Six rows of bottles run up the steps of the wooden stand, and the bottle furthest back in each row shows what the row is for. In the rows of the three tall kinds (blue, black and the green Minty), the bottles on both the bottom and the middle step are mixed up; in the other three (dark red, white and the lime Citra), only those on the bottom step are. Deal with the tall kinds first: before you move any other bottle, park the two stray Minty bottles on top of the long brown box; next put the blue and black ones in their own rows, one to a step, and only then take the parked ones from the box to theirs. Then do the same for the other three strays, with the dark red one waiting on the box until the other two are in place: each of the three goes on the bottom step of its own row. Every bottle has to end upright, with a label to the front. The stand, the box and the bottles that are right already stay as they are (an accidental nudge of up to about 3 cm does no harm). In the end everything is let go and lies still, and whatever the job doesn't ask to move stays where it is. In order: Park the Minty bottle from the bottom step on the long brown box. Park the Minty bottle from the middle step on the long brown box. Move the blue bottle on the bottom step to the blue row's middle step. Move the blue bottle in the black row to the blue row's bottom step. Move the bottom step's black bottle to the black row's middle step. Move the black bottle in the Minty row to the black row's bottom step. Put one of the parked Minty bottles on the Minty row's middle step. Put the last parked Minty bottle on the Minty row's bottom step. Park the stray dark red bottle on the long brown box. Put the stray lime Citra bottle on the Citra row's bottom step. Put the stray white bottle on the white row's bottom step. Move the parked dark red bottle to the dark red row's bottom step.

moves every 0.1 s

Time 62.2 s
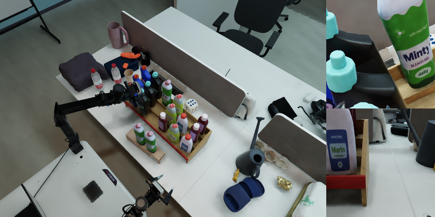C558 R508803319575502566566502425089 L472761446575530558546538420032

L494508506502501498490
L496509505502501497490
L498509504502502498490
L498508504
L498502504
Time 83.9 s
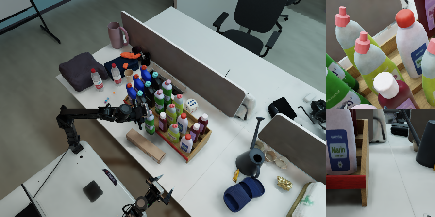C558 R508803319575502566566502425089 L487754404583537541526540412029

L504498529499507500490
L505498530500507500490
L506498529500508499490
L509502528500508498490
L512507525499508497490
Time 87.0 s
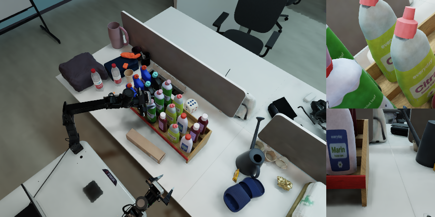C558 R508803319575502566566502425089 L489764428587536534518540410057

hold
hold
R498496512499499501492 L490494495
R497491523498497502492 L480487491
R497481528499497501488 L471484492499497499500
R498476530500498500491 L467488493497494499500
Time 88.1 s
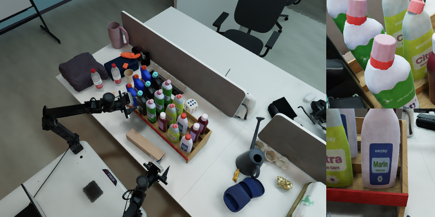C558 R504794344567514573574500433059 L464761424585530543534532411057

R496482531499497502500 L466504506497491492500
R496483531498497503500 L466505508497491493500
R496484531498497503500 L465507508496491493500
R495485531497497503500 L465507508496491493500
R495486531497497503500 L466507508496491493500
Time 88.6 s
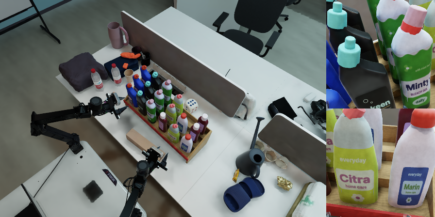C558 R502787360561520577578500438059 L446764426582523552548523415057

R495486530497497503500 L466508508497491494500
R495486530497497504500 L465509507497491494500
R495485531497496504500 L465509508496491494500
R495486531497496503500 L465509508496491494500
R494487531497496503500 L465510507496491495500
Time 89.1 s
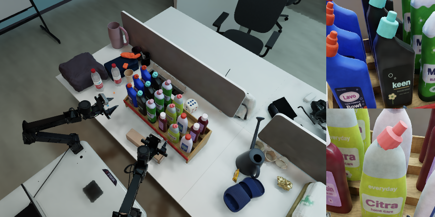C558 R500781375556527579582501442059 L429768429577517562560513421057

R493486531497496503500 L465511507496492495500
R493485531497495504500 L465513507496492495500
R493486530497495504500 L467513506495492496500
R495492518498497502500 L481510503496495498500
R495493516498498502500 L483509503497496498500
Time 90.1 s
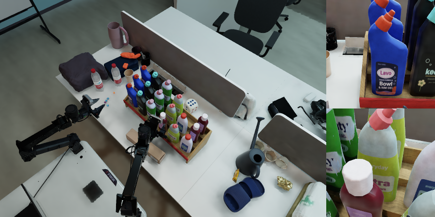C558 R497773395546537581586502449059 L408773433568512573573501432057

R497493509 L500504500
R497494507 L500504501
R498495507500499501500 L500504501
R498494507 L500503501
R498494507499499501500
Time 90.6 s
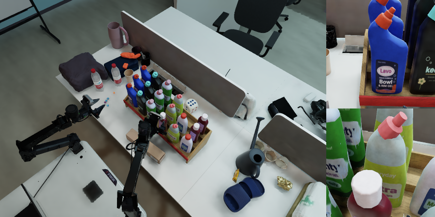C558 R496771399545538581587502451059 L408773433568514572573501432057

R498494505
R498496502
R498497500
R498497500
R499497500
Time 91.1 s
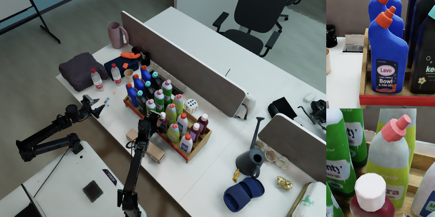C558 R496771400544539581587502451059 L408774433567514572573501432057

R499497500
R500498500
hold
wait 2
R504505508
R508510516
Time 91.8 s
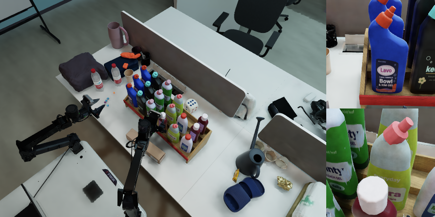C558 R496771401544539581587503451059 L408774433567514572573501432057

R510515522
R512515523
R512510522
R511508520
R507504512
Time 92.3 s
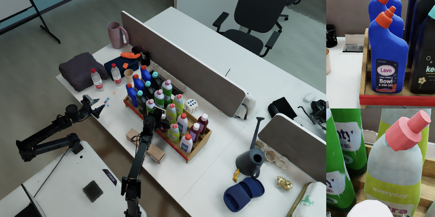C558 R501778411544540581587503451059 L408774433567514573573501432057

R504502507502500499487
R504501507502500499487
R503501505501500499472
R502501503500500500477
R501498501500500500472
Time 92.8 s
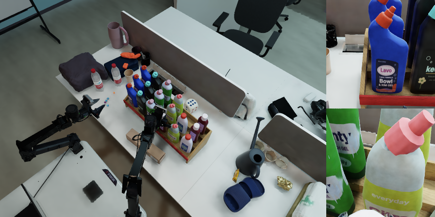C558 R502779413544539581587504451033 L408774433567514573573501432057

R501498501500500499475
R501491500501500499468
R501484500501500499468
R500479498502500499468
R499473497504500498490
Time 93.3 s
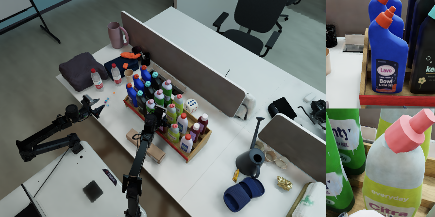C558 R502779412543543579587503451033 L408774433567514573573501432057

R499474498505500498490
R500475499506500498490
R501474501507501498490
R501474502508501498490
R501474502508501498490
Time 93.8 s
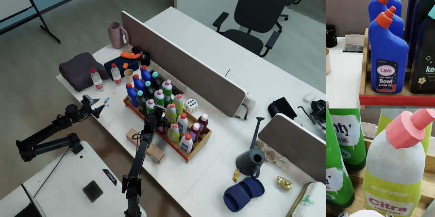C558 R501779411543544579587502451033 L408774433567514573573501432057

R502474502508501497490
R502476502507501498490
R502482502506501498490
R501492501503500499490
hold
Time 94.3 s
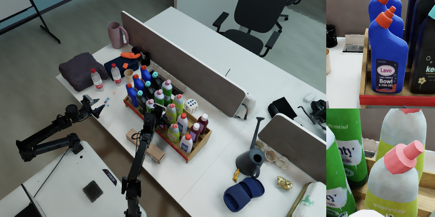C558 R502772412544537582587504451033 L408774433567514573573501432057

R500503500
R500503499
R500502500
R500502500
hold
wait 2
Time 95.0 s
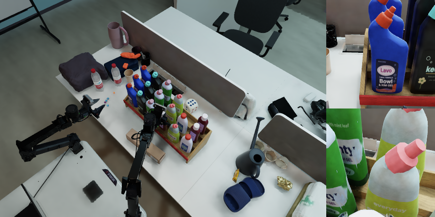C558 R502772412544538582587504451033 L408774433567514573573501432057

hold
R494495492
R488489484
R481489475
R478492472
R477500471500500500490
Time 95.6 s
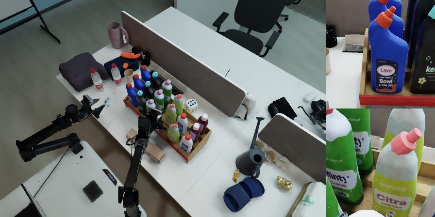C558 R494769402543538582588503453033 L408774433567514573573501432057

R478505471499500500490
R479507472499500501490
R479507472500500501490
R479511473500499500490
R482514477500498500490
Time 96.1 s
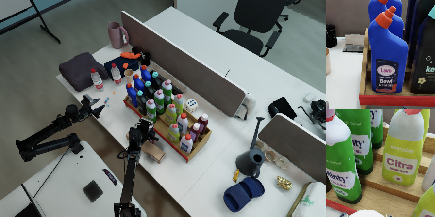C558 R483773388539540583590502456033 L408774433567514573573501432057

R489510486
R493510492502500500490
R495511494502500500490
R495512494
R496510495501500500490
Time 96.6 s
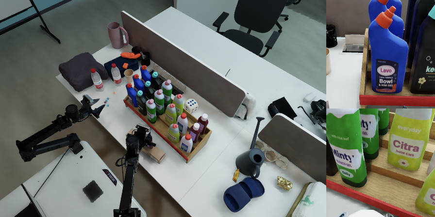C558 R479779383537540584591502459033 L408774433567514573573501432057

R497506498
R499506500
R500507501
R501508501
R501508501
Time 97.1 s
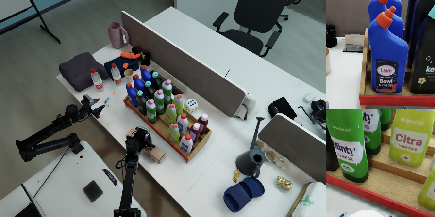C558 R478782382536539585591503460033 L408774433567514573573501432057

R501507501
R501505502500501500526
R500504502499500500526
R500505501499500500521
R500517498494500500500
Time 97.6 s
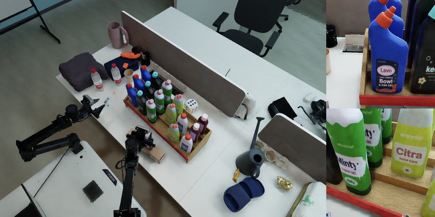C558 R478777384537532587591506460057 L408774433567514573573501432057

R499522497492500500500
R499523497492500500500
R500520497493500500500
R500513498495500500500
R500506499
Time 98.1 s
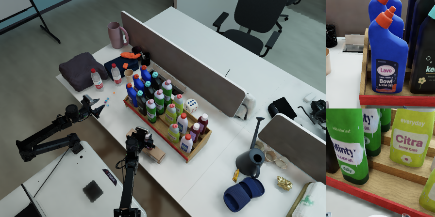C558 R478782383537538585591503459057 L408774433567514573573501432057

R500503500
hold
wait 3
R496494491
R492488481
R492483477503499504500
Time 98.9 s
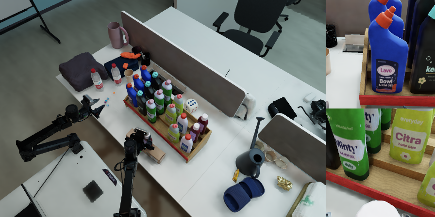C558 R476780379536538585591503460057 L408774433567514573573501432057

R494483478506498509500
R499486485508499514500
R504487491509500517500
R514490496509502517500
R520490498509504517500
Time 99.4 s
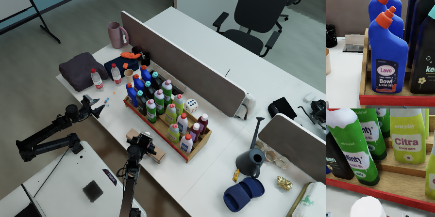C558 R480773373531534589587528459057 L408774433567514573573501432057

R526491502509507515500
R528490505508509513500
R531490507508509511500
R532491507507509509500
R532492508506509508500
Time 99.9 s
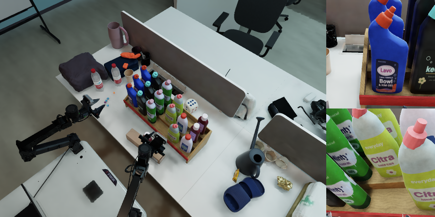C558 R496771375540532586572547449057 L408774433567514573573501432057

R531492508506509507500
R518494506505505505500
R515494505505504504500
R517493506505505504500
R520493505504506503500
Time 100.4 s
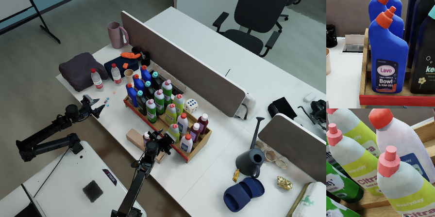C558 R506770377546532583562555444057 L408774433567514573573501432057

R513494503503504502500
R510494503503503502500
R510495503503503502500
R510495503503503501500
R509495503503502501500
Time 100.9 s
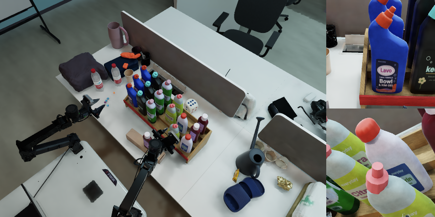C558 R511770378550532581557558442057 L408774433567514573573501432057

R508494502503502501500
R508494502503502501500
R507494503503502501500
R506495503
R503495502
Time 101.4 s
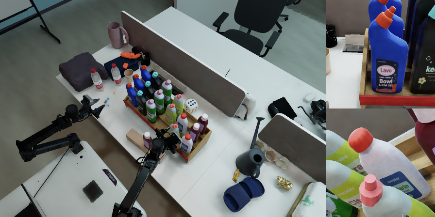C558 R514770379552531579554560441057 L408774433567514573573501432057

R501494501
R500494501
R500495501
R500497501
R500497500
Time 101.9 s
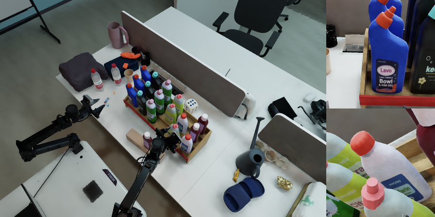C558 R515769379552530580554560442057 L408774433567514573573501432057

R500498500
hold
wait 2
R504504509
R509507517500498500500
R512512523
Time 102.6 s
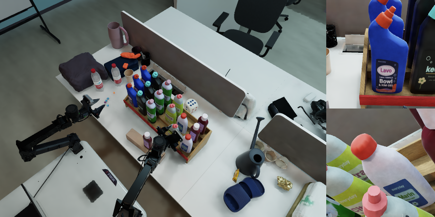C558 R517770383551530580555561442057 L408774433567514573573501432057

R513512524
R511510522
R510509520
R507506514500499498487
R505504510500499499487
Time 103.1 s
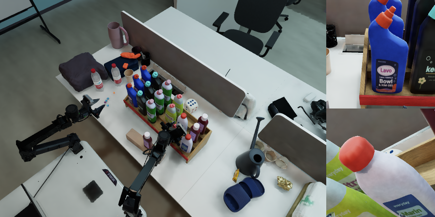C558 R522775392550530581555561443049 L408774433567514573573501432057

R503501505500499499472
R501500502499500499478
R500500501499500499472
R500500500499500499481
R501493499500500499475
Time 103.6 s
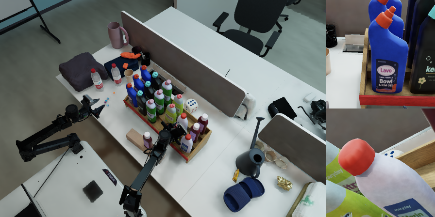C558 R522775393550530581556560443026 L408774433567514573573501432057

R501486499500500499475
R498481502501501499475
R496475505502501499490
R497476504504501498490
R499481503505501498490
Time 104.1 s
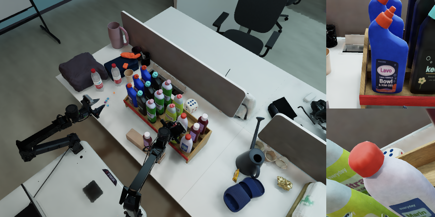C558 R521772394550534580555558441026 L408774433567514573573501432057

R501485501505501498490
R501485501505501498490
R501485501505501498490
R501485501505501498490
R501486501505500498490
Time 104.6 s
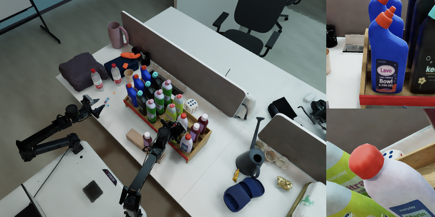C558 R522771394551533580555559441026 L408774433567514573573501432057

R500488501504500499490
R499491500
R499495500
R500498500
hold
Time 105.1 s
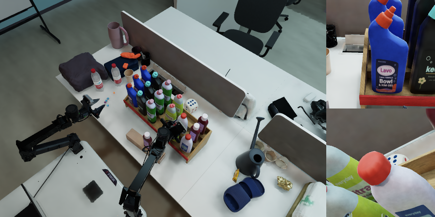C558 R521769394551530580555560442026 L408774433567514573573501432057

hold
R493494507500502500490
R487489513500503500490
R479492520499505501490
R478503522497506502490
R478514522496507502490
